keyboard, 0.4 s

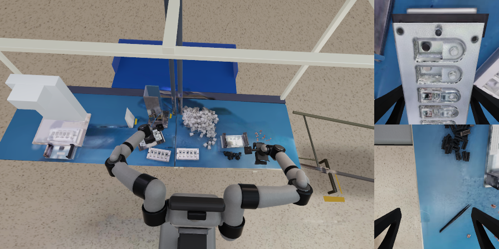R 451 1242 453, -14 99 1, 3 -1 100, 89. L -228 1285 602, 3 99 10, 39 8 -92, 76. Camera 1352, 2 88 48, 100 -2 0

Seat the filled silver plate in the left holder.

L> f7 w1 k3 l1 x14
